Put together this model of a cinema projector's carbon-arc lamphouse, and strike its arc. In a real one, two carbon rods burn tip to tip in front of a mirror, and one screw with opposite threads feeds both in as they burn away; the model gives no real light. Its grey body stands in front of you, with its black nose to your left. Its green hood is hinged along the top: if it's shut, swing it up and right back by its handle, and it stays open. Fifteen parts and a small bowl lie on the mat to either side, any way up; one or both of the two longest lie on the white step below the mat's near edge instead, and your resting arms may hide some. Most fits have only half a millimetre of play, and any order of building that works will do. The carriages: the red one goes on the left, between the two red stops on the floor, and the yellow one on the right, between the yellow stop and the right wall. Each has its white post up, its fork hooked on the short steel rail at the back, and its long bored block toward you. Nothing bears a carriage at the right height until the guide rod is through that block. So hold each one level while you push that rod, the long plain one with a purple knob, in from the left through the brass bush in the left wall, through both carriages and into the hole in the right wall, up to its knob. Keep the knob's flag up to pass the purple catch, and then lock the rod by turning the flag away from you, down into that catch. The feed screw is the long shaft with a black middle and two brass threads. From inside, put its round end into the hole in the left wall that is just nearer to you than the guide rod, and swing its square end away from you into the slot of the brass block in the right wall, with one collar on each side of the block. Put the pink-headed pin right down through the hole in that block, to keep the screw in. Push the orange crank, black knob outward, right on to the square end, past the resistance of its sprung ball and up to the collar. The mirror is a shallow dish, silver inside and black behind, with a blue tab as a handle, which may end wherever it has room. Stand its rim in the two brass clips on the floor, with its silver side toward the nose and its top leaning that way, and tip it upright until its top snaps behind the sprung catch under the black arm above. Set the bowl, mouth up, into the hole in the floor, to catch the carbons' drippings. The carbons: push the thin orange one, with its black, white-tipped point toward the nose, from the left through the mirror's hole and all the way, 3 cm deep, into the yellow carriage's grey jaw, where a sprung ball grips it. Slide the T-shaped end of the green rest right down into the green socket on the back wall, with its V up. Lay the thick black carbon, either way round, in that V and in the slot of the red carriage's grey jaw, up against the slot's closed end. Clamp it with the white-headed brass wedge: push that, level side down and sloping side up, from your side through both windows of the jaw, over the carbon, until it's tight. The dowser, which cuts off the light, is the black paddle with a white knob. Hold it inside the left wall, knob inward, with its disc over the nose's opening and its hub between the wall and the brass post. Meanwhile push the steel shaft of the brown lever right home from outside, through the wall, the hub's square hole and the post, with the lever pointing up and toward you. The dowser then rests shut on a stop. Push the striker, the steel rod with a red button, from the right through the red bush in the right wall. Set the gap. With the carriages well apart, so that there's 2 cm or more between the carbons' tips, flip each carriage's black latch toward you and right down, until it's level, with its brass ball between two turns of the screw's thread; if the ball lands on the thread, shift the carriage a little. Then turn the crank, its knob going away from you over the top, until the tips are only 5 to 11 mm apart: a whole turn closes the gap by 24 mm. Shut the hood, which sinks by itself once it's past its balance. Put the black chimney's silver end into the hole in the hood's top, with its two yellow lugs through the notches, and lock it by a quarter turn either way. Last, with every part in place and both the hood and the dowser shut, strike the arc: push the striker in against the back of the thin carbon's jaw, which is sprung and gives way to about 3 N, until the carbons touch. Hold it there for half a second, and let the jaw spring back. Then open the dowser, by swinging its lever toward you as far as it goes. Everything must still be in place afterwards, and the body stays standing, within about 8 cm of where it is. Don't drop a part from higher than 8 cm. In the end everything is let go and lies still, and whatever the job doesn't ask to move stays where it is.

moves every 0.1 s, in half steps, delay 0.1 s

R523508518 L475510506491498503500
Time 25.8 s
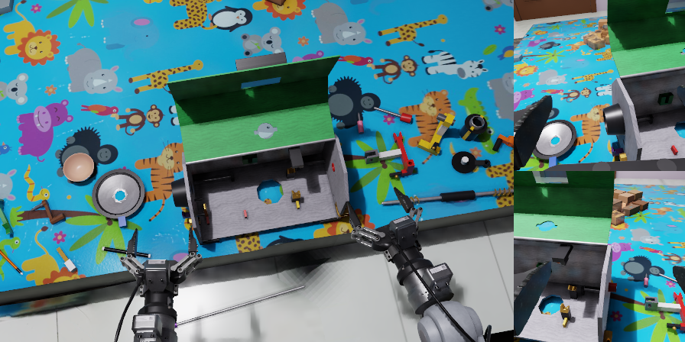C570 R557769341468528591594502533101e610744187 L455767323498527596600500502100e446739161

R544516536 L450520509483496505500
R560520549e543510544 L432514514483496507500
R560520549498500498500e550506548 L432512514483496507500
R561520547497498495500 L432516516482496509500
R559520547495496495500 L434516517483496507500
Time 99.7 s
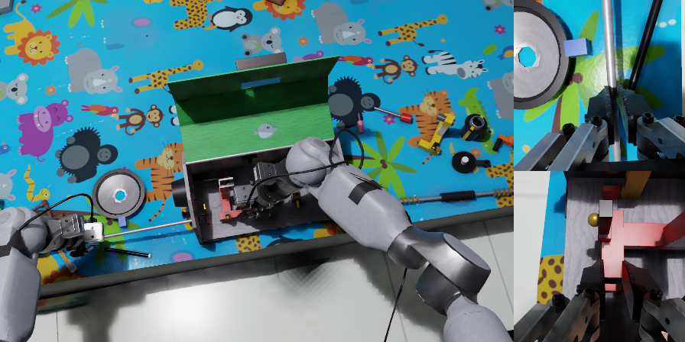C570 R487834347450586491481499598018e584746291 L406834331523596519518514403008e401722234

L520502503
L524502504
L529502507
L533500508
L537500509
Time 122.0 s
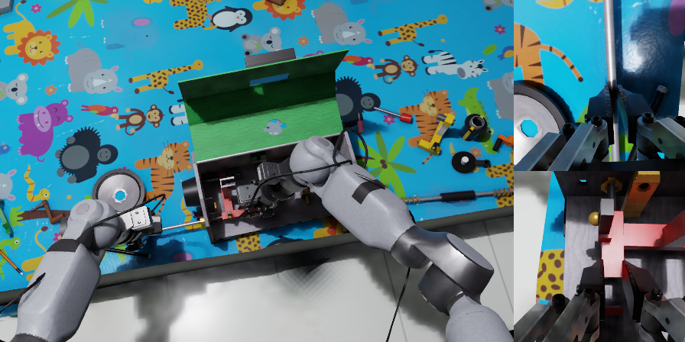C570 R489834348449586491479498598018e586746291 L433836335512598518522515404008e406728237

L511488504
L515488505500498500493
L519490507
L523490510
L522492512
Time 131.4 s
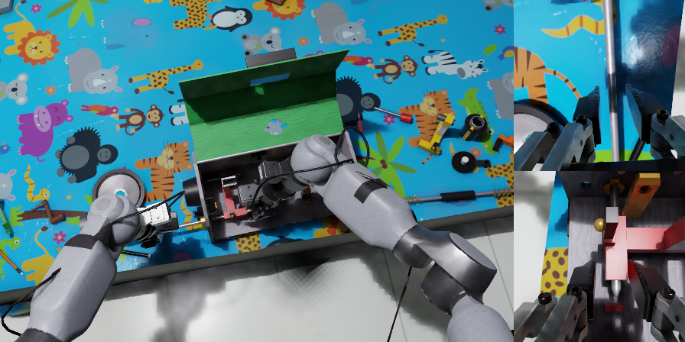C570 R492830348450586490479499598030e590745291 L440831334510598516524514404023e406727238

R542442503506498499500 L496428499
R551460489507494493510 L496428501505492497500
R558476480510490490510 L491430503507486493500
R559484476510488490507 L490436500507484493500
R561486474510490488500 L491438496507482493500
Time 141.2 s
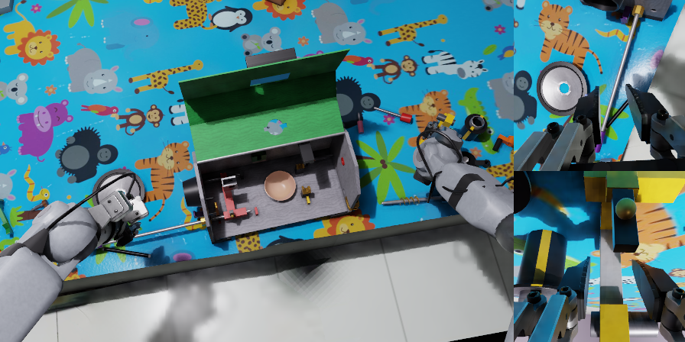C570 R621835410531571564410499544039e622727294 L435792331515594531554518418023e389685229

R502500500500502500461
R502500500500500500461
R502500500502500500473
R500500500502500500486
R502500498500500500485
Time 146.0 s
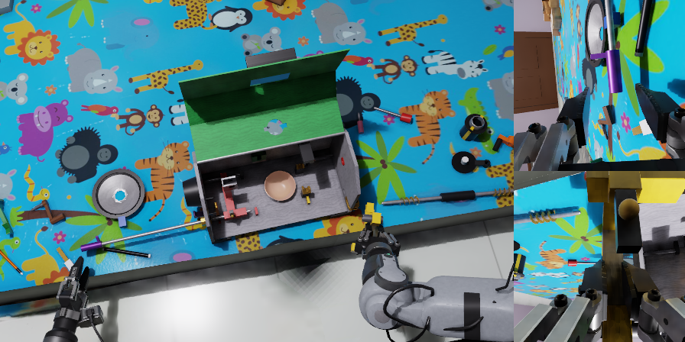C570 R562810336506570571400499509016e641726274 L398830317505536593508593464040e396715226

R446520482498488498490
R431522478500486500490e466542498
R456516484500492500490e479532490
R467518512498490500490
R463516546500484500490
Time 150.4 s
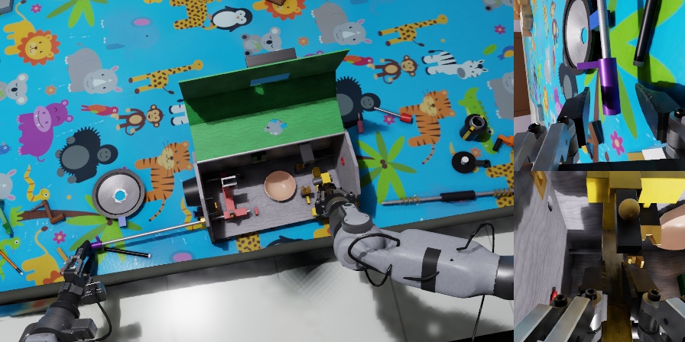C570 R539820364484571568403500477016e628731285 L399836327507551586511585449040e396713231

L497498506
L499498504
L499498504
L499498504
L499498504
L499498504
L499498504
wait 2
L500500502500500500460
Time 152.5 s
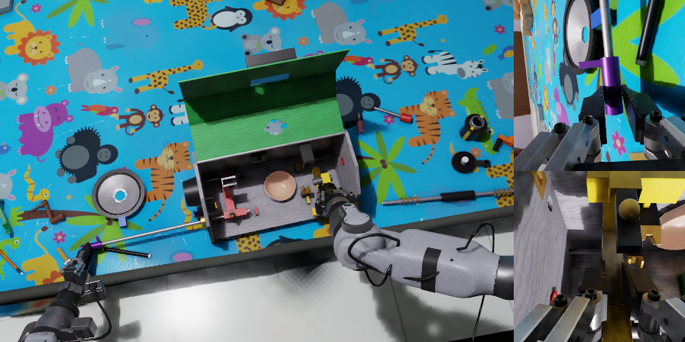C570 R539820364483571568403500476016e628731285 L398836327507550586511585449016e396713231

R502508511
R502508511
R502508513
R502506511
R502508511500500502490
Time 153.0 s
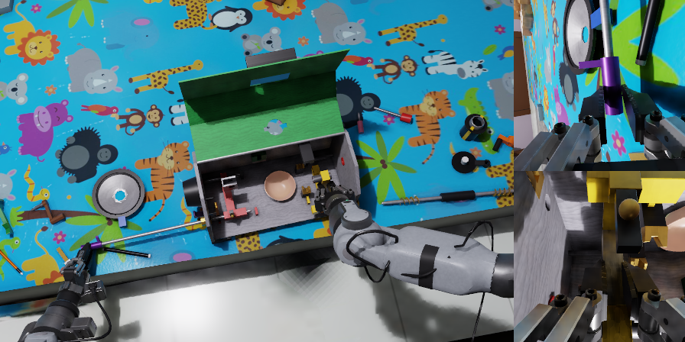C570 R539822366484571568403500477016e627731286 L398836327507550586511585449016e396713231

R500510510
R504508511
R502506511
R502506513
R502506511
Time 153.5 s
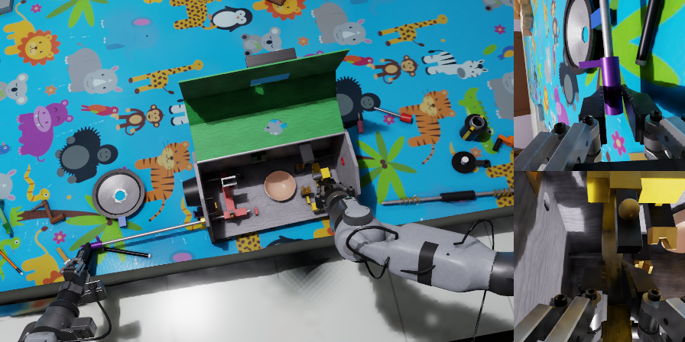C570 R539824368482571568403499476016e626731286 L398836327507550586511585449016e396713231

R502506513
R500506514
R500504512500502500490
R500502512
R498502514
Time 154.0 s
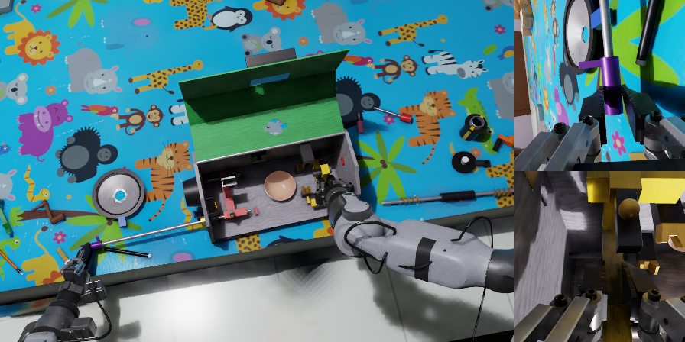C570 R539825371483571568403499477016e625732287 L398836327507550586511585449016e396713231

R500500512
R500500512
R497500516
R498500514
R500498510
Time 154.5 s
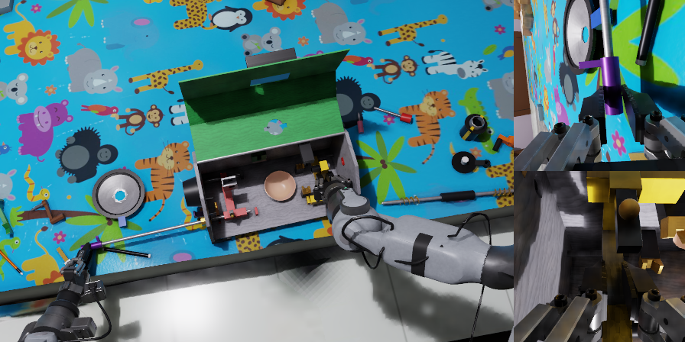C570 R538825373483571568403499477016e624732288 L398836327507550586511585449016e396713231

R501498506
R499498504
R499498504
R499498504
R499498504
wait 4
L504496503
L507492505
L509490506
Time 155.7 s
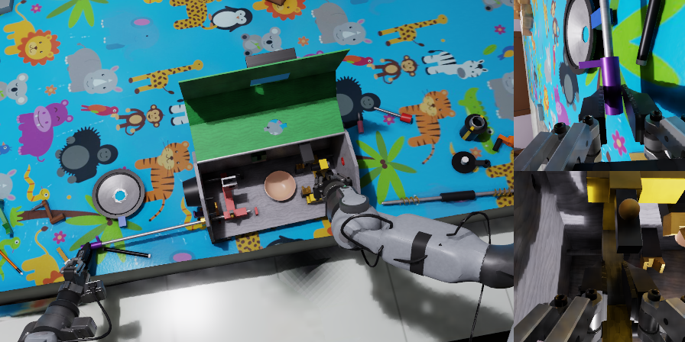C570 R538825374483571568403499477016e623732288 L399835328507551586511585449016e396713231

L513492506
L515494505
L513494504
L513496504
L513496504
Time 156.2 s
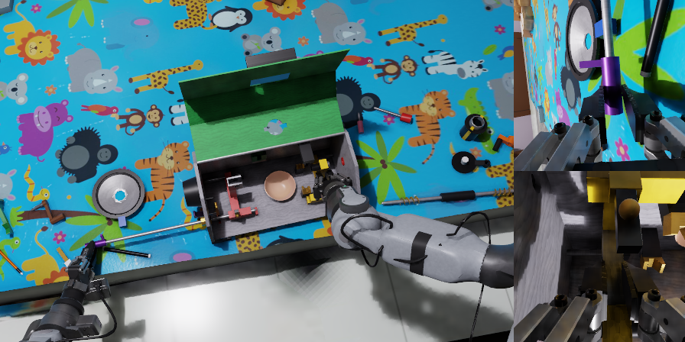C570 R538825374483571568403499477016e623732288 L401834328507551586511585449016e396712231

L515496505
L517498505
L517498507
L517498507
L517498505
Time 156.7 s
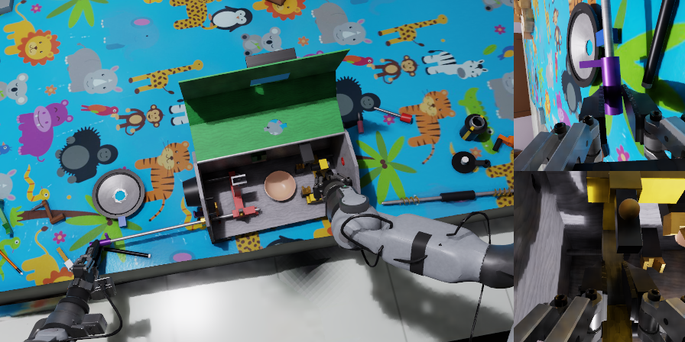C570 R538825374483571568403499477016e623732288 L404834329507551586511585449016e396712232

L517498505
L517498505
L517498505
L519498505
L517498505
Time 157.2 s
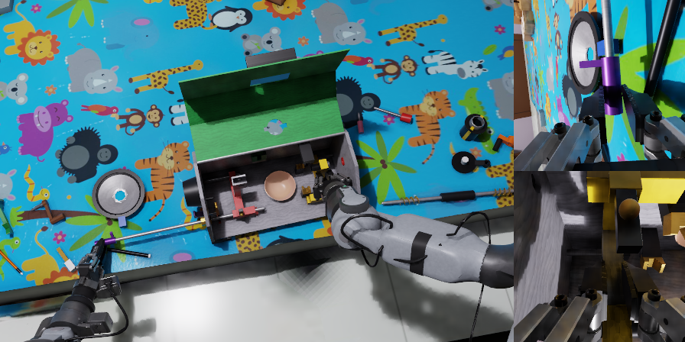C570 R538825374483571568403499477016e623732288 L407834330507551586511585449016e396712232

L519500505
L519498505
L517498505
L517498505
L519498505
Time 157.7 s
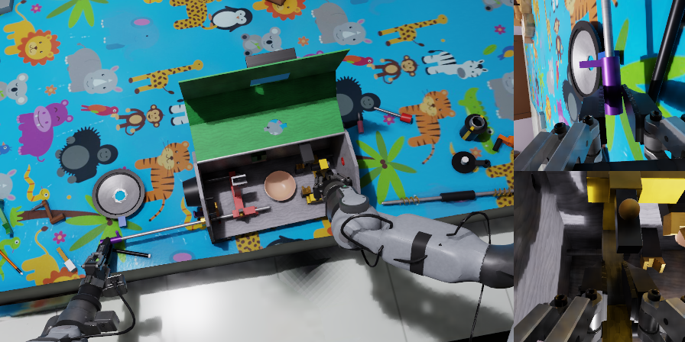C570 R538825374483571568403499477016e623732288 L411834331507551586511585449016e396713233

L519498505
L517500505
L517498505
L517498505
L517498505
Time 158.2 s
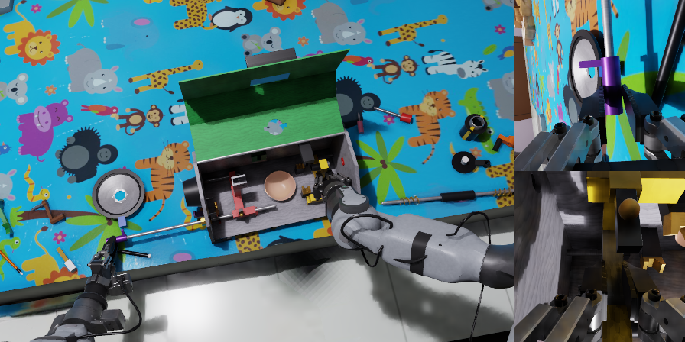C570 R538825374483571568403499477016e623732288 L414834331507551586511585449016e396713233

L519498505
L519498505
L519500505
L517500505
L517498505
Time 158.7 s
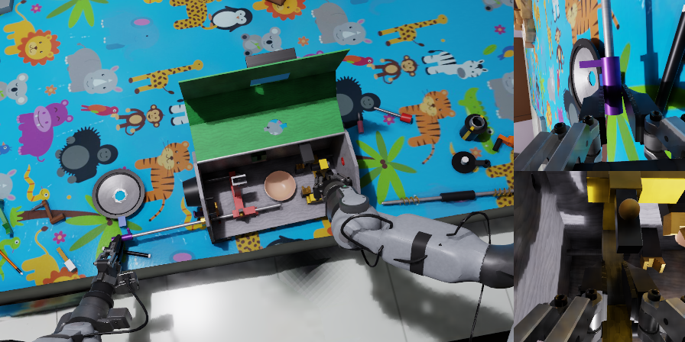C570 R538825374483571568403499477016e623732288 L417834332507551586511585449016e397714234

L517498505
L519498505
L517498505
L517498505
L517498505
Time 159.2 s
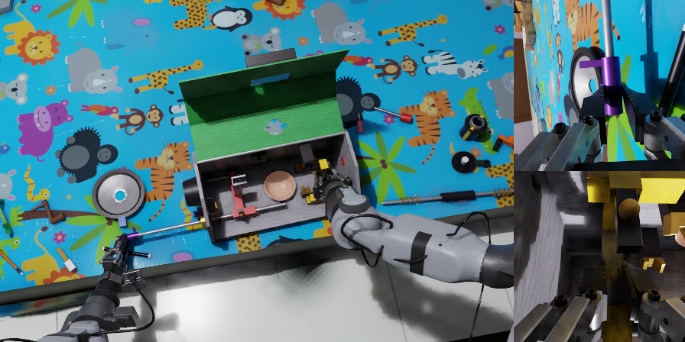C570 R538825374483571568403499477016e623732288 L420834333507551586511585449016e397714234

L517498505e501506494
L517498505e501506492
L518498503
L516498503
L520500503
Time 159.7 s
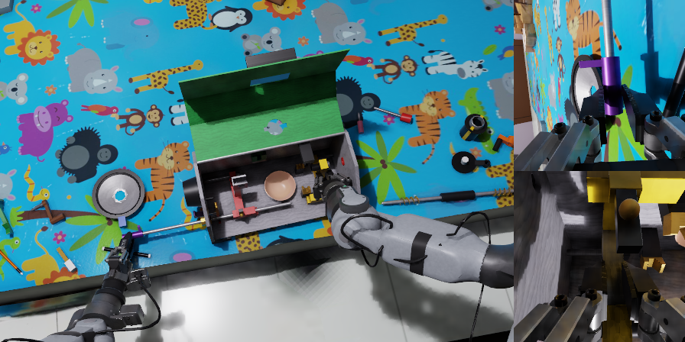C570 R538825374483571568403499477016e623732288 L423834334506551586511585449016e398715234

L520500503
L518498503
L518498501
L520500503
L520500503
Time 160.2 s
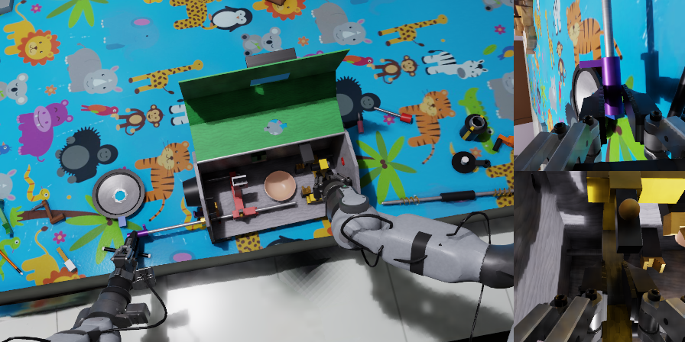C570 R538825374483571568403499477016e623732288 L426834335506551586511585449016e398716235

L518498503
L518498503
L520500503
L514500502
L506498499
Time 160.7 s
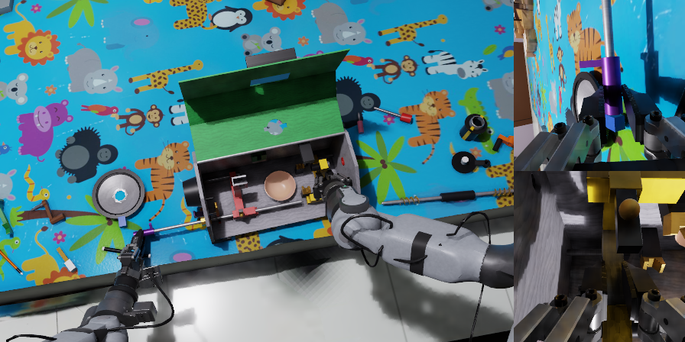C570 R538825374483571568403499477016e623732288 L430834336507551586511585449016e399717235

hold
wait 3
L506498499
L508496499
L514496500
L516498503
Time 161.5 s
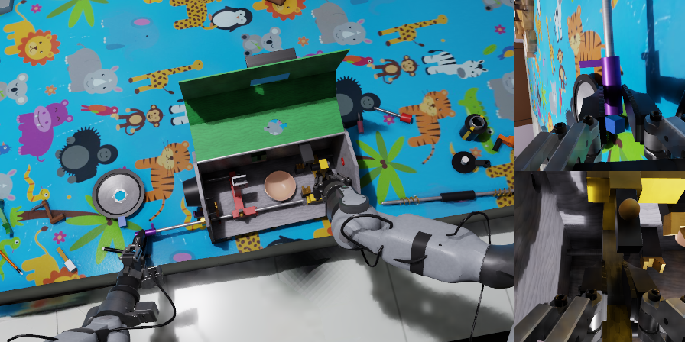C570 R538825374483571568403499477016e623732288 L431834335507551586511585449016e399717235

L518498503
L518498503
L517500505
L517500505
L515500505
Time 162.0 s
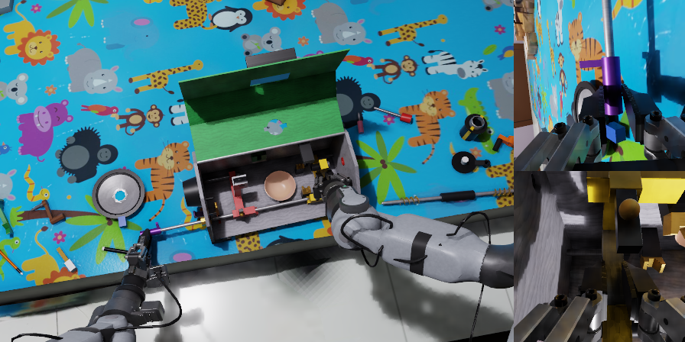C570 R538825374483571568403499477016e623732288 L434834336507551586511585449016e399717236

L514500502
L516500503
L515500505
L517498505
L520498503
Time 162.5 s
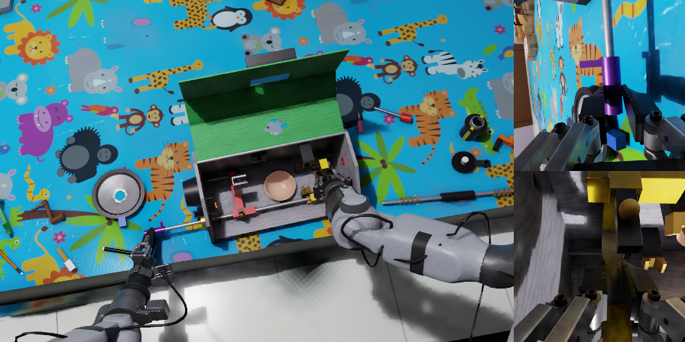C570 R538825374483571568403499477016e623732288 L436834337506551586511585449016e400718237

L522498504
L525498506
L523498506
L521498506
L515498505
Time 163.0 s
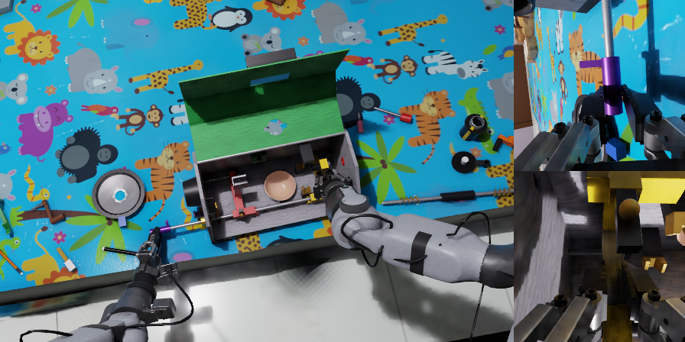C570 R538825374483571568403499477016e623732288 L440834337506551586511585449016e401719238

L515498505
L517498505
L519498505
L519498505
L519498505
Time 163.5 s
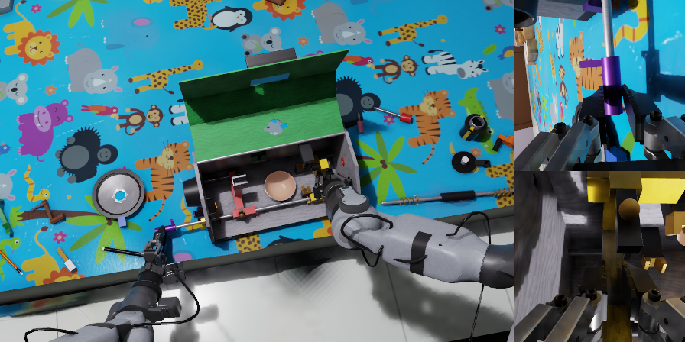C570 R538825374483571568403499477016e623732288 L443834338506551586511585449016e401720239

L517498505
L517498505
L517498505
L517498505
L517498505
